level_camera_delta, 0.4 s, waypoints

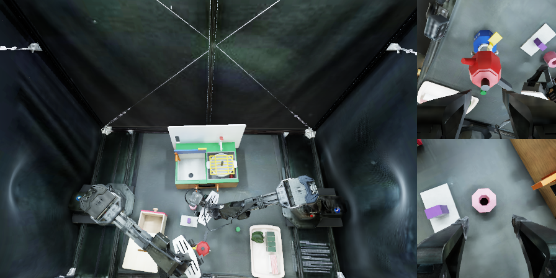R -23 1182 209, -49 83 25, 44 -1 90, 53. L -22 1034 11, 29 94 18, -50 -1 87, 38. Camera 1239, 2 90 44, 100 -2 0

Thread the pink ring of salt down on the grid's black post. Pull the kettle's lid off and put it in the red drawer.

R496496494500498502501 L503494500499500498499
